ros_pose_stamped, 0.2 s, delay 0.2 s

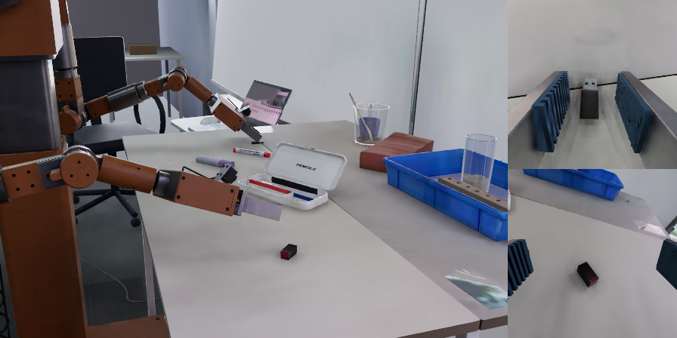R 380 -394 88, 93 -1 -36, 9 -96 27, 88. L 592 314 28, 76 -12 -64, -16 -99 -1, 34. Camera 144 -1127 401, 28 91 -30, 96 -29 0
right_pose: {position: {x: 0.3802, y: -0.3936, z: 0.0881}, orientation: {x: 0.816, y: 0.115, z: 0.560, w: 0.083}}
right_gripper: {position: 0.0880}
left_pose: {position: {x: 0.5923, y: 0.3139, z: 0.0278}, orientation: {x: 0.904, y: -0.072, z: 0.421, w: 0.031}}
left_gripper: {position: 0.0335}

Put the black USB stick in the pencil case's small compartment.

right_pose: {position: {x: 0.3812, y: -0.3957, z: 0.0863}, orientation: {x: 0.816, y: 0.116, z: 0.560, w: 0.083}}
left_pose: {position: {x: 0.5929, y: 0.3126, z: 0.0217}, orientation: {x: 0.903, y: -0.076, z: 0.421, w: 0.032}}
left_gripper: {position: 0.0329}
